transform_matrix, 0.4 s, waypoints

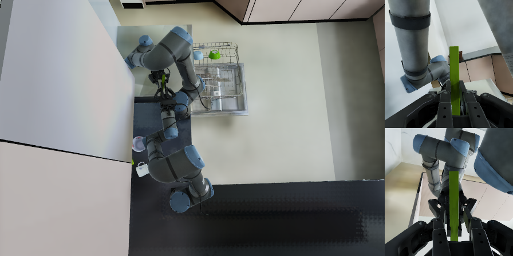R 102 -384 1120, -23 92 31, -96 -15 -26, 32. L 87 -373 1166, 16 -99 -2, -95 -15 -26, 15. Camera -76 141 2418, 0 -20 -98, -100 2 0
right matrix: 0.190 -0.955 -0.226 0.102 0.356 -0.148 0.923 -0.384 -0.915 -0.256 0.312 1.120; gripper: 0.032
left matrix: -0.253 -0.955 0.156 0.087 -0.058 -0.146 -0.988 -0.373 0.966 -0.259 -0.018 1.166; gripper: 0.015

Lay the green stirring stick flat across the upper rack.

right matrix: 0.191 -0.955 -0.226 0.100 0.355 -0.148 0.923 -0.377 -0.915 -0.257 0.311 1.122
left matrix: -0.254 -0.955 0.156 0.087 -0.057 -0.146 -0.988 -0.373 0.966 -0.259 -0.018 1.166; gripper: 0.000
